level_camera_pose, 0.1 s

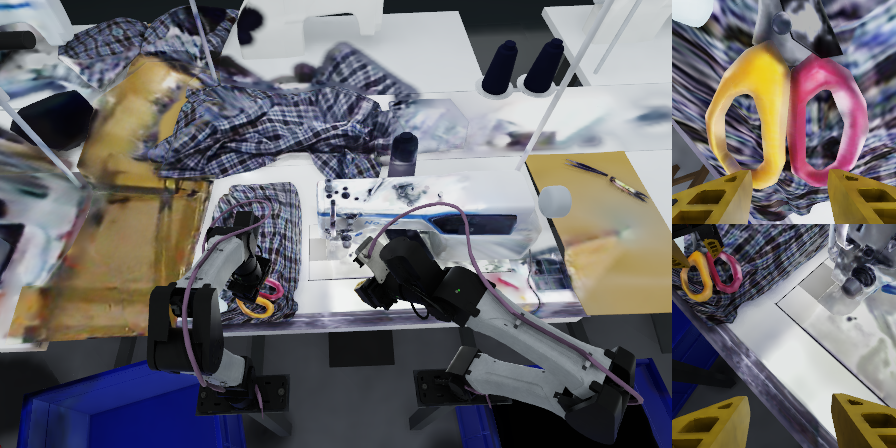R 52 763 358, -52 72 46, 65 -1 76, 42. L -220 911 403, 1 100 1, 34 -1 94, 40. Camera 976, -2 84 55, 100 2 0
R513691339448572546565499576042 L445728351501600501534499594040

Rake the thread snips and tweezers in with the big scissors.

R513691340448572546565499576042 L441719349500600499534501594039
